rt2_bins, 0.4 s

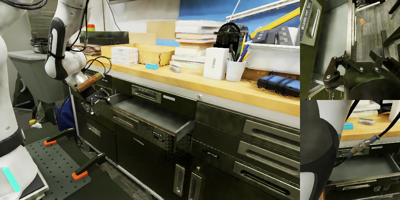R 429 225 145, 33 -57 -75, -93 -6 -37, 88. Camera 6 -491 535, 67 64 -38, 69 -72 1

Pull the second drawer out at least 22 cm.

0 94 127 128 128 128 128 0
